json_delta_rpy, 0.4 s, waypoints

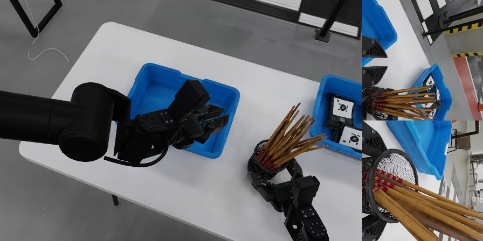R 501 -53 50, 75 57 -34, 60 -80 -1, 86. L 479 91 218, 71 -45 -53, -56 -83 -5, 16. Camera 136 43 835, 42 18 -89, 40 -92 0

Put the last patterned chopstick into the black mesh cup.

{"right": {"position": {"x": -3.6, "y": -3.4, "z": 2.3}, "rotation": {"roll": -0.5, "pitch": 0.0, "yaw": -0.2}, "grip": 1.00}, "left": {"position": {"x": 0.0, "y": -0.1, "z": 0.1}, "rotation": {"roll": 0.1, "pitch": 0.0, "yaw": -0.1}}}
